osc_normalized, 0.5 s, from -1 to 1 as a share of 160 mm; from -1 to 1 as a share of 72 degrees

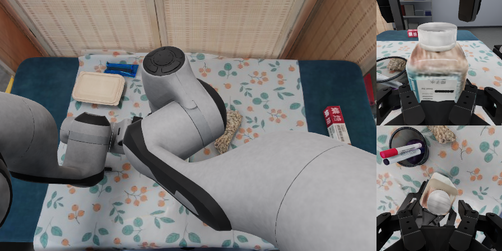R 395 21 210, -1 0 -100, -93 -36 1, 62. L 394 21 111, -7 -93 -35, -100 8 0, 60. Camera 139 -20 865, 40 1 -91, -2 -100 -2

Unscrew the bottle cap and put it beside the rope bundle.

[0.000, -0.001, -0.075, 0.000, 0.000, 0.000, -0.36, 0.000, 0.000, 0.000, 0.000, 0.000, 0.000, 0.18]
